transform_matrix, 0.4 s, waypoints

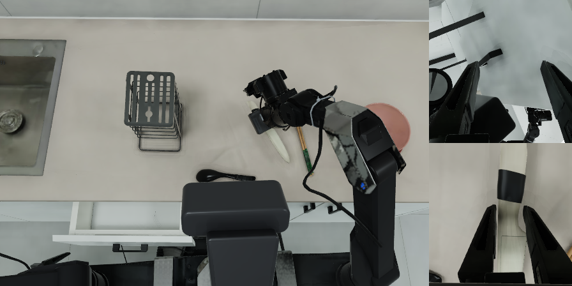R 398 -122 56, 31 16 -94, 46 -89 0, 21. L 36 428 -96, 53 -61 -59, 85 36 39, 56. Camera 28 32 939, 33 -2 -94, -3 -100 1
right matrix: 0.832 0.463 0.306 0.398 0.436 -0.886 0.156 -0.122 0.344 0.004 -0.939 0.056; gripper: 0.021
left matrix: 0.026 0.850 0.526 0.036 0.706 0.357 -0.611 0.428 -0.707 0.387 -0.591 -0.096; gripper: 0.056

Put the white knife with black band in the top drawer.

right matrix: 0.652 0.693 0.308 0.300 0.628 -0.721 0.292 -0.027 0.425 0.003 -0.905 0.066; gripper: 0.000
left matrix: 0.026 0.850 0.526 0.036 0.707 0.357 -0.611 0.428 -0.707 0.388 -0.591 -0.096
